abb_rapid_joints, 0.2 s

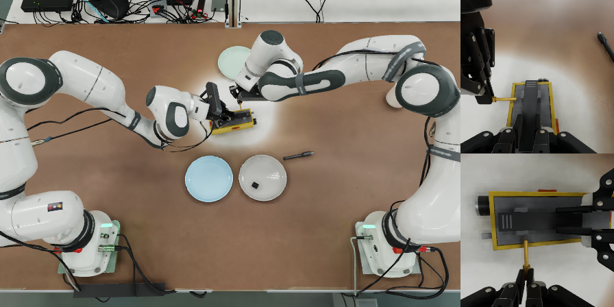R joints 3 56 47 -91 -37 137 -131, 523 -14 62, -5 26 -97, -18 95 26, 8. L joints 11 59 -59 -128 -18 199 82, 445 22 70, 15 -73 -66, -98 -18 -2, 19. Camera -91 17 1055, 35 1 -94, 0 -100 -1
T_ROB_R: MoveAbsJ [2.6,55.8,46.9,-90.6,-36.6,137.1,-131.1], vmax, fine, tool0;
T_ROB_R: g_MoveTo 8.2;
T_ROB_L: MoveAbsJ [11.4,59.2,-58.8,-128.1,-17.7,198.5,82.1], vmax, fine, tool0;
T_ROB_L: g_MoveTo 19.4;

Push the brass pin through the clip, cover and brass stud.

T_ROB_R: g_MoveTo 0.0;
T_ROB_L: MoveAbsJ [11.7,59.1,-59.3,-128.1,-17.8,198.2,81.6], vmax, fine, tool0;
T_ROB_L: g_MoveTo 0.1;
